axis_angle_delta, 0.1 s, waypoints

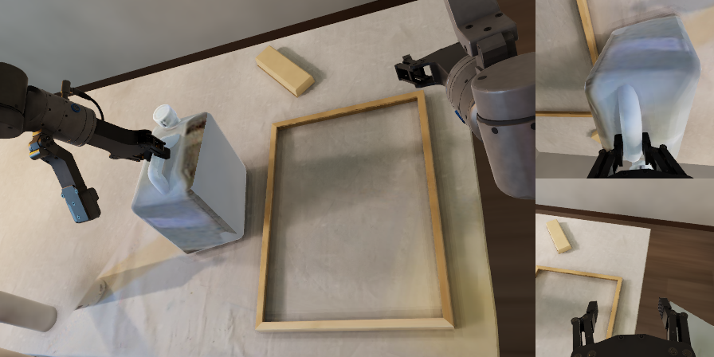R 525 -139 304, 79 31 -53, 37 -93 0, 72. L 443 314 231, 24 -12 -96, -13 98 -16, 22. Camera 142 -207 717, 41 48 -78, 22 -88 -43

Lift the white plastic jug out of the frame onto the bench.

right position: 0.0 0.0 0.0; rotation: 0.71 0.43 -0.55 0.1; gripper: 7.2
left position: 0.3 -0.1 -0.3; rotation: -0.59 -0.73 0.35 0.7; gripper: 0.0
